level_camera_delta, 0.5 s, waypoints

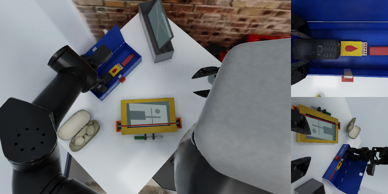R 186 661 175, -83 55 -4, -5 -1 100, 51. L -215 820 218, 6 100 5, 73 -1 -68, 48. Camera 854, 0 98 19, 100 0 0

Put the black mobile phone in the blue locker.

R500500500500500500501 L499502501500500500515
